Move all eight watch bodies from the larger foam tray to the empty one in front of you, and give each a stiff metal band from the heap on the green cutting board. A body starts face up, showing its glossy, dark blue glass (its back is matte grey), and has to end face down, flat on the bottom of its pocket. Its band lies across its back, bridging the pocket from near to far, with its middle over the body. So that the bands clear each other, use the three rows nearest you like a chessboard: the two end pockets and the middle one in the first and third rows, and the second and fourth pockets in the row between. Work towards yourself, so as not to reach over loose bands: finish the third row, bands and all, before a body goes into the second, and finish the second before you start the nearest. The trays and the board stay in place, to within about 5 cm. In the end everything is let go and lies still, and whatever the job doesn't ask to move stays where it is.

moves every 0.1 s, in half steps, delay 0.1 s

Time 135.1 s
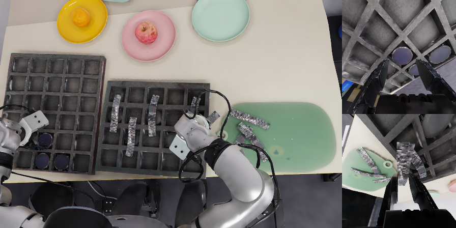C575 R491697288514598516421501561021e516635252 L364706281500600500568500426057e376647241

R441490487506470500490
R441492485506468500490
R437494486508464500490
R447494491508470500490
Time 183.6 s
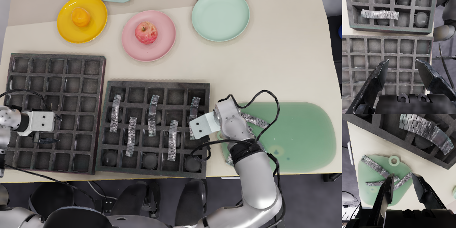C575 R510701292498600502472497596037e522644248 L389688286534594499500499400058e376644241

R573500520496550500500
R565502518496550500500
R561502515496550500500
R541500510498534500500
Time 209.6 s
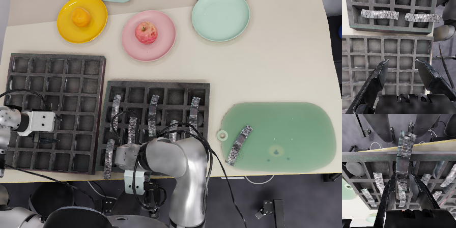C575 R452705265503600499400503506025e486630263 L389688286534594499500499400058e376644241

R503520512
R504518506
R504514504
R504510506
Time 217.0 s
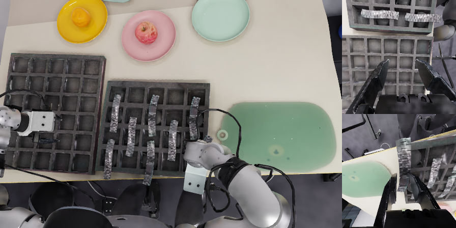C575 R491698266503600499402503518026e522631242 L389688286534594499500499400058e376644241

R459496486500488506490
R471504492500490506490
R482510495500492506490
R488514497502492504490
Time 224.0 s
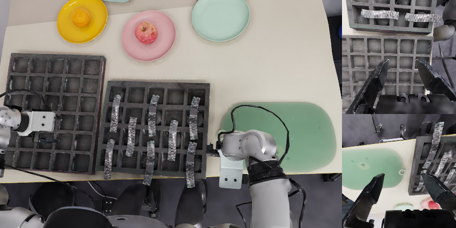C575 R509690271494600500400494506080e525632236 L389688286534594499500499400058e376644241

hold
hold
hold
hold
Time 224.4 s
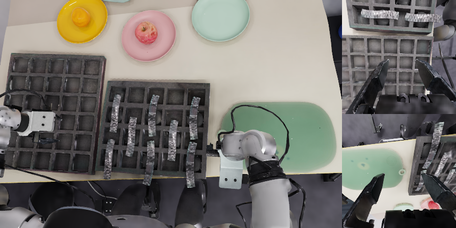C575 R509690271494600500400494506080e525632236 L389688286534594499500499400058e376644241

done
